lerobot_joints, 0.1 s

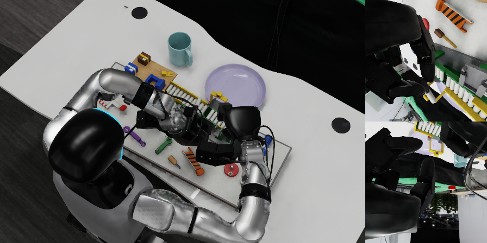R joints -39 -77 41 -6 -3 -18 -9, 316 -118 255, 20 46 -87, 52 70 49, 20, tips -9 71 130, -7 99 128, -48 45 62. L joints -91 19 -94 9 80 -41 -12, 346 -13 182, 97 14 -20, 16 28 95, 10, tips 6 -81 128, 9 -93 127, -40 -46 63. Camera -286 -384 1383, 42 27 -86, 55 -84 0
{"right_j1.pos": -38.6, "right_j2.pos": -77.2, "right_j3.pos": 41.5, "right_j4.pos": -6.1, "right_j5.pos": -3.1, "right_j6.pos": -17.7, "right_j7.pos": -8.6, "right_grip.pos": 19, "right_thumb_x.pos": -9.0, "right_thumb_y.pos": 70.6, "right_thumb_z.pos": 130.1, "right_index_x.pos": -6.9, "right_index_y.pos": 99.4, "right_index_z.pos": 127.9, "right_middle_x.pos": -47.7, "right_middle_y.pos": 45.3, "right_middle_z.pos": 62.4, "left_j1.pos": -91.3, "left_j2.pos": 18.8, "left_j3.pos": -94.1, "left_j4.pos": 9.0, "left_j5.pos": 80.4, "left_j6.pos": -41.3, "left_j7.pos": -12.2, "left_grip.pos": 10, "left_thumb_x.pos": 6.1, "left_thumb_y.pos": -81.1, "left_thumb_z.pos": 127.8, "left_index_x.pos": 8.6, "left_index_y.pos": -93.3, "left_index_z.pos": 126.9, "left_middle_x.pos": -40.0, "left_middle_y.pos": -46.1, "left_middle_z.pos": 63.0}

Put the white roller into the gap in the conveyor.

{"right_j1.pos": -38.6, "right_j2.pos": -77.2, "right_j3.pos": 41.5, "right_j4.pos": -6.1, "right_j5.pos": -3.1, "right_j6.pos": -17.7, "right_j7.pos": -8.6, "right_grip.pos": 25, "right_thumb_x.pos": -8.9, "right_thumb_y.pos": 71.5, "right_thumb_z.pos": 129.8, "right_index_x.pos": -6.7, "right_index_y.pos": 98.7, "right_index_z.pos": 127.7, "right_middle_x.pos": -47.7, "right_middle_y.pos": 45.3, "right_middle_z.pos": 62.4, "left_j1.pos": -90.4, "left_j2.pos": 15.3, "left_j3.pos": -98.7, "left_j4.pos": 13.7, "left_j5.pos": 87.1, "left_j6.pos": -41.2, "left_j7.pos": -5.6, "left_grip.pos": 0, "left_thumb_x.pos": 6.0, "left_thumb_y.pos": -80.6, "left_thumb_z.pos": 127.9, "left_index_x.pos": 8.4, "left_index_y.pos": -93.9, "left_index_z.pos": 127.1, "left_middle_x.pos": -40.0, "left_middle_y.pos": -46.1, "left_middle_z.pos": 63.0}
